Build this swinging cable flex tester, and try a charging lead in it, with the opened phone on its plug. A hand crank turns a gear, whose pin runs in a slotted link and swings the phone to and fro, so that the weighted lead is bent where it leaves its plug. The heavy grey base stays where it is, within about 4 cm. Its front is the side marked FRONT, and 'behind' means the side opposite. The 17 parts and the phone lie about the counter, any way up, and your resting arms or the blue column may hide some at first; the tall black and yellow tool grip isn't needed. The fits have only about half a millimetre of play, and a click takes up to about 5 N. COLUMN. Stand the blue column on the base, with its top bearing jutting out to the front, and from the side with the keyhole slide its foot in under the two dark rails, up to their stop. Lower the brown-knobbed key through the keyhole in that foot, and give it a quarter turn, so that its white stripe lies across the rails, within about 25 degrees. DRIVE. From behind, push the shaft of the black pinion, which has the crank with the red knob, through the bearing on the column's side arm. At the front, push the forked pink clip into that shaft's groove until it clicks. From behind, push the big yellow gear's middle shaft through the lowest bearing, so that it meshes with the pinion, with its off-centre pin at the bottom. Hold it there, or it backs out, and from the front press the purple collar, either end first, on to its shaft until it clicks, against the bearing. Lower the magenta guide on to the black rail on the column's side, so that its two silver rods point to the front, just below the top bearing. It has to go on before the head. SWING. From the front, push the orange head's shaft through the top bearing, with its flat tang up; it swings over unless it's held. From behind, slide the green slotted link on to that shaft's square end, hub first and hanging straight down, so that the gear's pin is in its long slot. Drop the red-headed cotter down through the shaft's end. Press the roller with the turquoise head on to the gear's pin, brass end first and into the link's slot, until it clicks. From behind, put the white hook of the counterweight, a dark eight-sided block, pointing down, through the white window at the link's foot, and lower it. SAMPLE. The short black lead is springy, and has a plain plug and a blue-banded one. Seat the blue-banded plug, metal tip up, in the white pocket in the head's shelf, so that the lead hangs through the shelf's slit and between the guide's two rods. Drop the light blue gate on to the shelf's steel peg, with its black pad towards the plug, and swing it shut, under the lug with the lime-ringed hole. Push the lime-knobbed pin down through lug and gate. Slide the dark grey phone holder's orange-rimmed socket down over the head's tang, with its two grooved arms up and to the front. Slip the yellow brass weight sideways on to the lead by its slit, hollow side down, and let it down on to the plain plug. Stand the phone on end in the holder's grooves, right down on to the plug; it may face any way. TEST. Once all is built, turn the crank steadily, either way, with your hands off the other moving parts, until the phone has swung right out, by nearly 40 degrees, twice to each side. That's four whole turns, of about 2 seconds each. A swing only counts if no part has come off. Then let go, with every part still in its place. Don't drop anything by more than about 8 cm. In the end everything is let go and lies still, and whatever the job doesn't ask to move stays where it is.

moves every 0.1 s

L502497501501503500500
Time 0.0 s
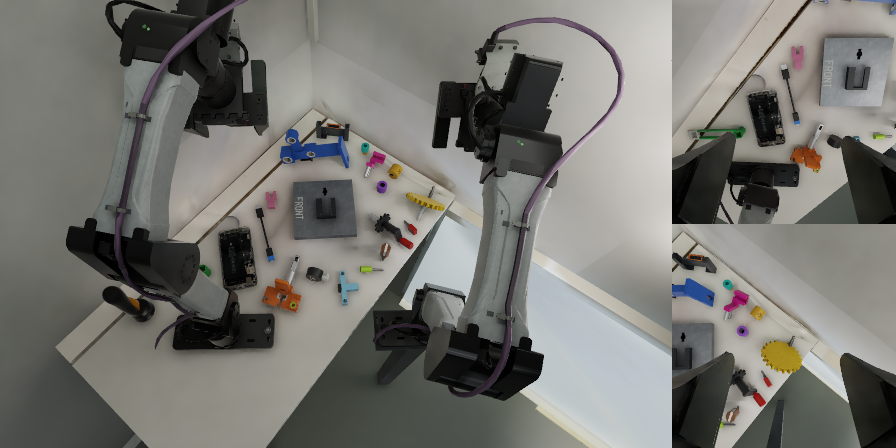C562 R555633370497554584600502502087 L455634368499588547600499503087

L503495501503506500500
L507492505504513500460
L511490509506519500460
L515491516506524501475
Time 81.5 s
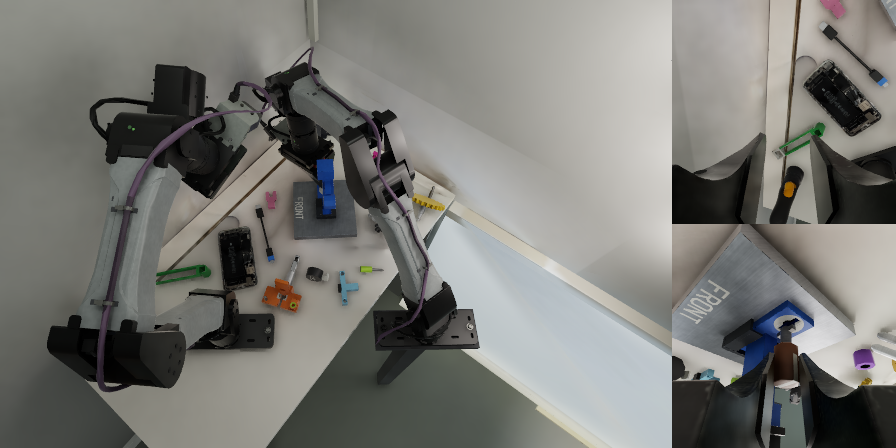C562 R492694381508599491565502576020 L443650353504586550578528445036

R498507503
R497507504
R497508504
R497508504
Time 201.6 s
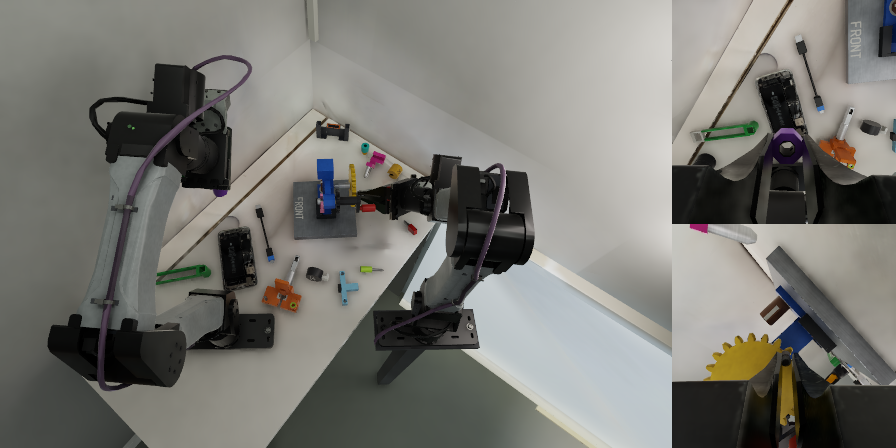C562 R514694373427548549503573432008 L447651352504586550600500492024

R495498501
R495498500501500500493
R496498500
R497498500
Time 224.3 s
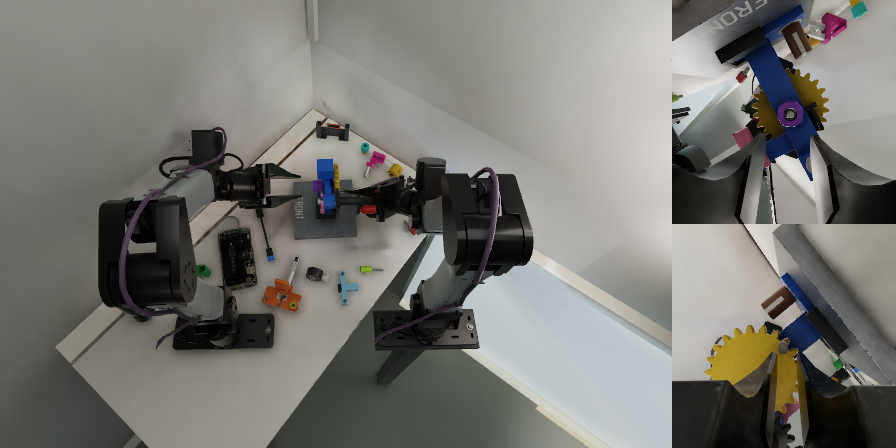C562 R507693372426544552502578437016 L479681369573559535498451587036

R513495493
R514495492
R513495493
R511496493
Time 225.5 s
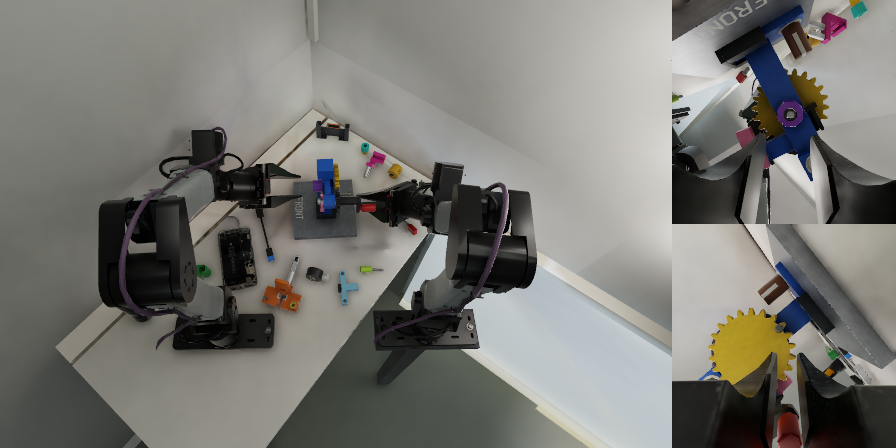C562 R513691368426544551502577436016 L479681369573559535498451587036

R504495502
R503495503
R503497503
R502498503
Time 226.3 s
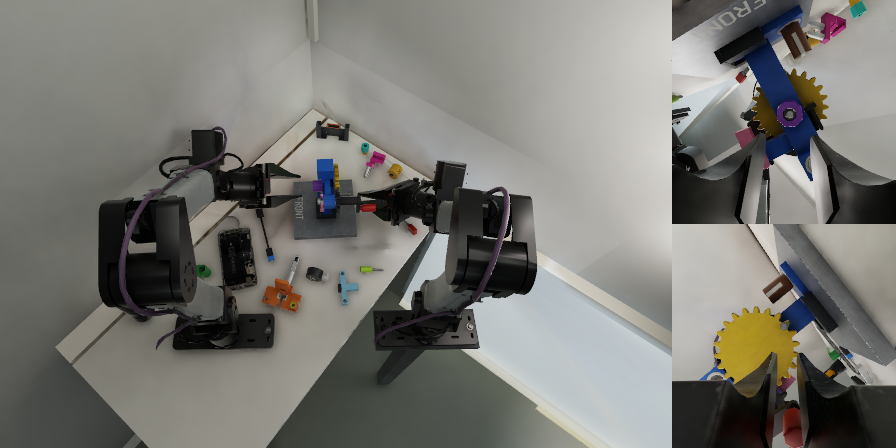C562 R514690369426544552502578437016 L479681369573559535498451587036

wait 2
R505499502501502497500 L498493498
R509497503502503495500 L497485495500498500500
R511496504504504491500 L496471489
R511498504505504487500 L496461483500498500500
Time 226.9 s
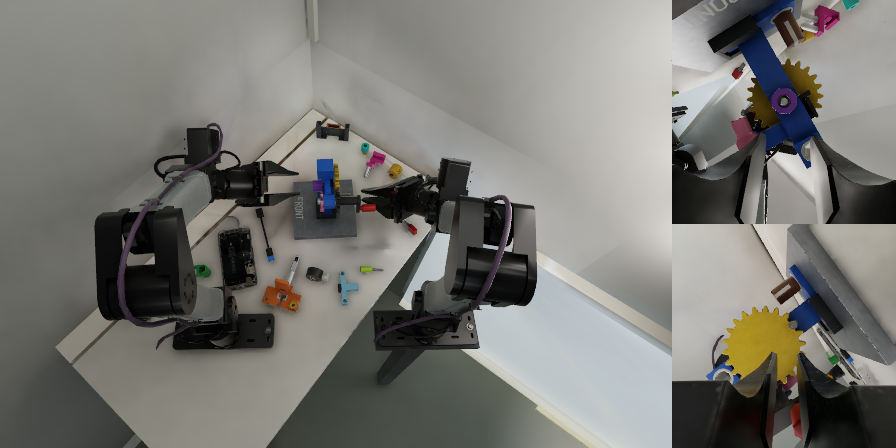C562 R516688370429545555504580441016 L478676368573557538497448585036

R509501502504504486500 L496462482
R509503503504504485531 L500466478495499500500
R508505503504504484531 L503468474493501500500
R507505504505504483519 L505468472493502500500
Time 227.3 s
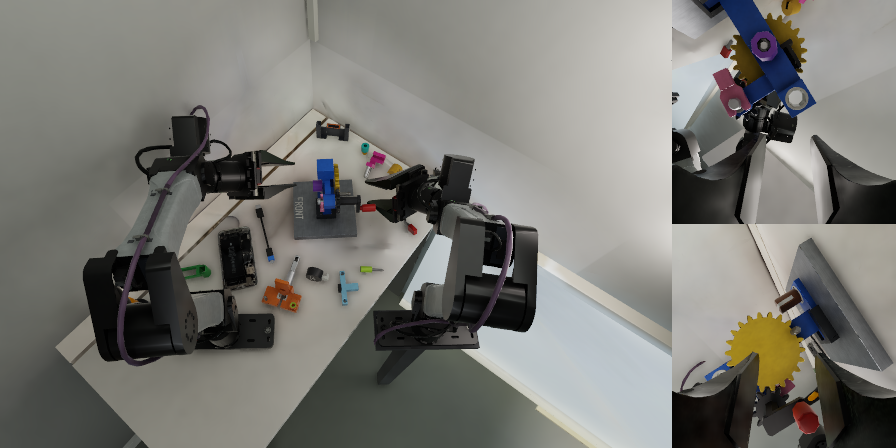C562 R519686371438549561513584447046 L478662364572556541496445583036

R507503505505504482500 L507465471494503500500
R506502506505504481500 L509465470494504500500
R506502506504504481500 L511467469493505500500
R506503507504504481500 L513467468493506500500
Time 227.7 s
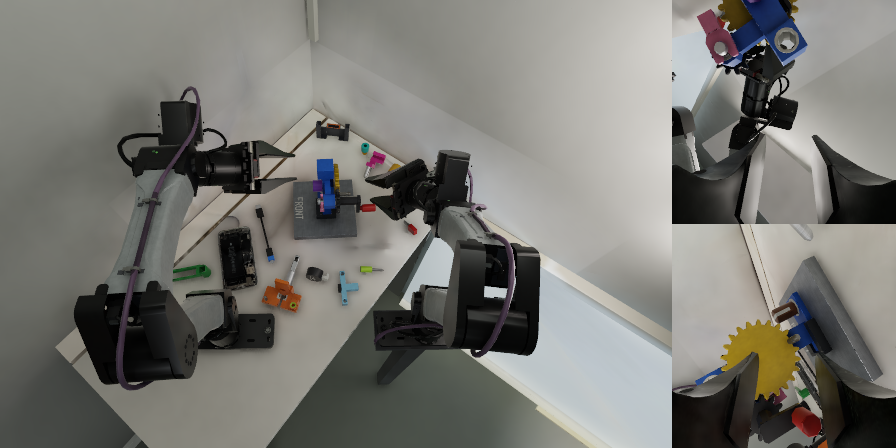C562 R520685372447553566526584453046 L480649359573556540498444583036

R507503508504504480500 L514468467493507500500
R507503509503504481500 L513469468494507500500
R507501510503504480500 L513468467494508500500
R507500511503504479500 L513467467494508501500
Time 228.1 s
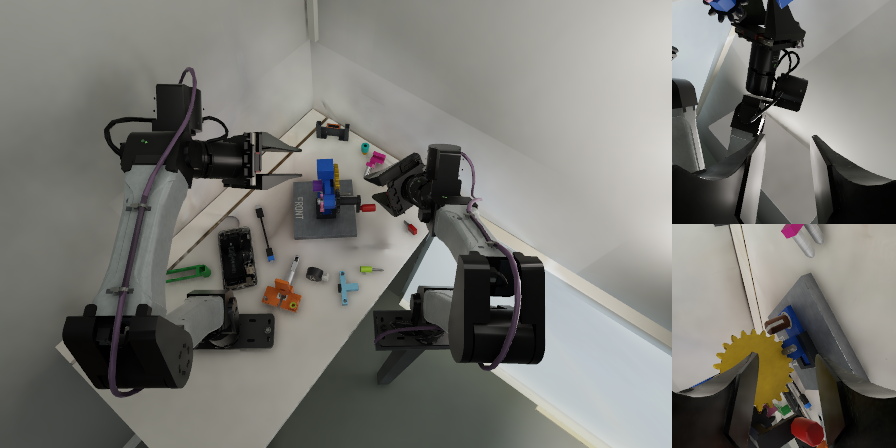C562 R520685374457558569540581456046 L484637353575555536503443582036

R507500511503504479500 L513469469494508501500
R507500513503505477500 L511475472494507501500
R508501516503505474500 L508483476493506501500
R508501519502505471500 L505493482493504501500
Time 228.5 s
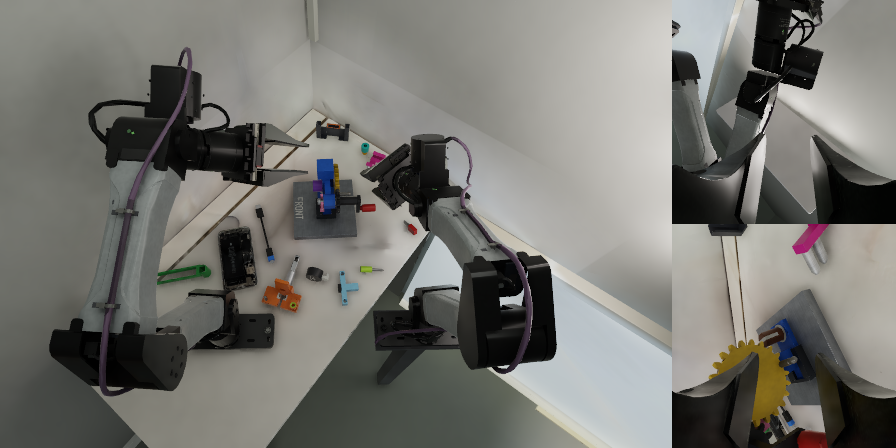C562 R518683377469562572556573461046 L487627346577555532508442581036

R510503521501506470500 L503500488493503501500
R512508522499507469500 L503505491493502501500
R514512522498507469500 L503505493494502501500
R515513523498507468500 L503504494495502501500
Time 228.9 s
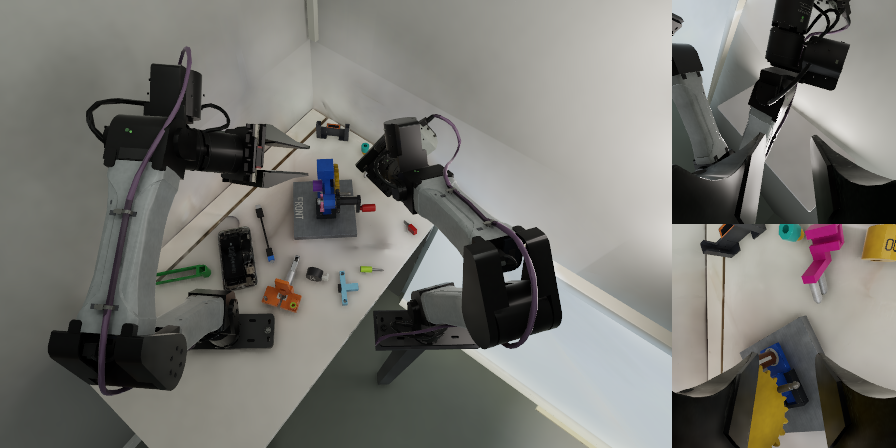C562 R518682383486566573573557462046 L487627345578556530509444582036

R516512524499506468500 L503504494495502501500
R517513525499506468500 L502503495496501501500
R518513526500506467500 L501501497
R519515527501506468500
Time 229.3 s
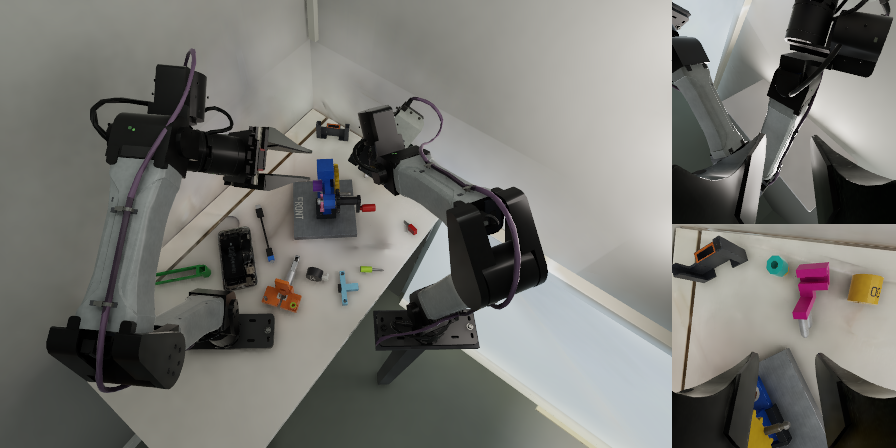C562 R519685390506568573585535461046 L488627344578557527510447584036

R519514525501506470500
R517510522503506476500
R515505521504505480500
R512503520505505483500
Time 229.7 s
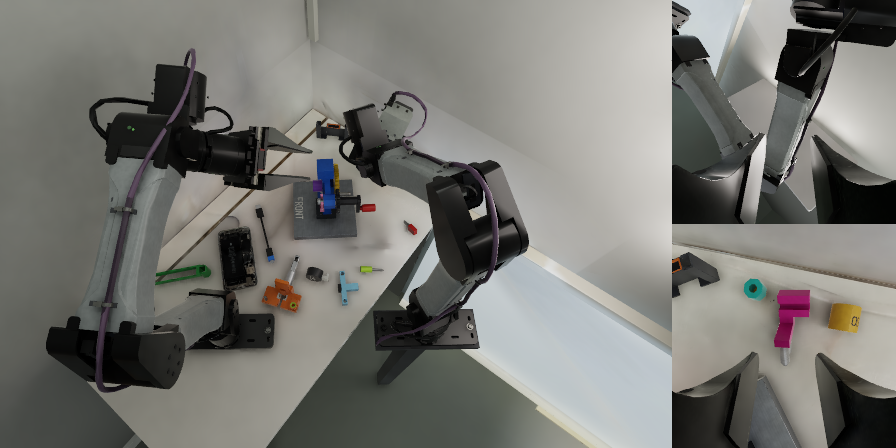C562 R522689395521565573590516460046 L488627344578557526510447584036

R510503519505505484500
R508504517505504486500
R508504515505504487500
R507502512505504490500
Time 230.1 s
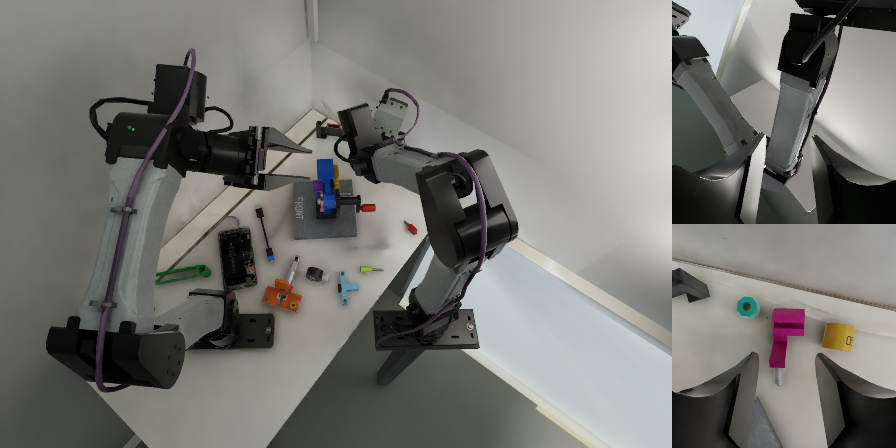C562 R524691399528561574591508459046 L488627344578557527510447584036

R506502512504504491500
R505503512504504491500
R504504512504503491500
R504505509503503493500
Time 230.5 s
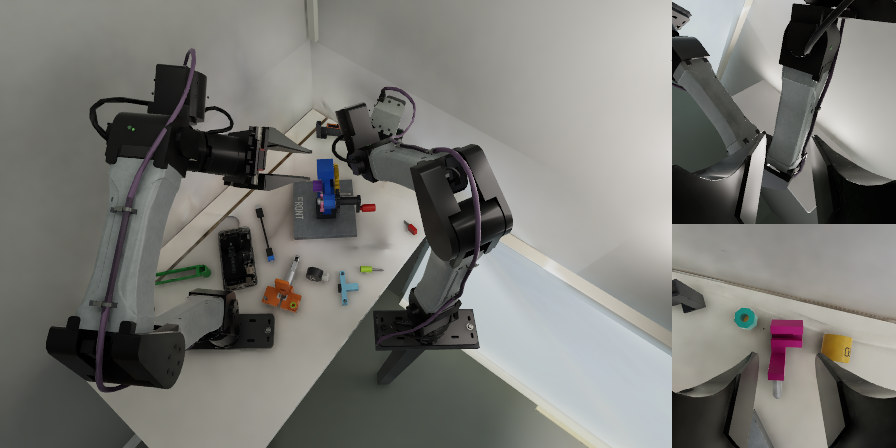C562 R525691401531559575591504459046 L488627344577557527510447584036

R503503507503503494500
R503502506503503495500
R502503505503503496500
R502503505503503496500
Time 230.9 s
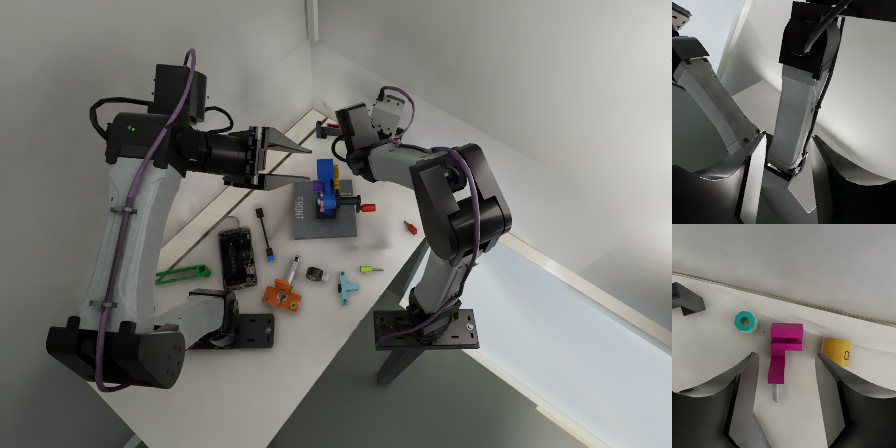C562 R525691402532557575591503459046 L488627344577557527510447584036

R502504504502503496500
R502504503502503496500
R502501502501502498500
R501498502
